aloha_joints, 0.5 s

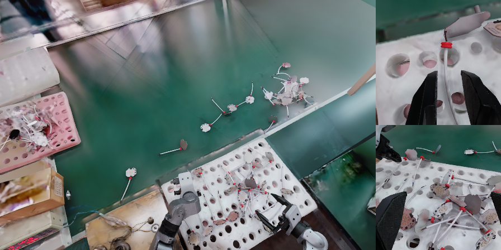R joints 22 -20 -69 -37 31 42 73, 168 -279 178, 89 36 -26, 38 -93 0, 82. L joints -59 0 -28 17 -83 53 78, 351 -44 69, 60 -7 -80, -11 -99 1, 22. Camera 106 31 953, 51 -17 -84, -33 -95 0
[-1.027, 0.001, -0.493, 0.297, -1.454, 0.920, 1.360, 0.27, 0.382, -0.353, -1.203, -0.649, 0.539, 0.734, 1.269, 1.00]

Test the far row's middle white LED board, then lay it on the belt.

[-1.072, 0.004, -0.567, 0.505, -1.309, 0.821, 1.113, 0.27, 0.382, -0.353, -1.203, -0.649, 0.539, 0.734, 1.269, 1.00]
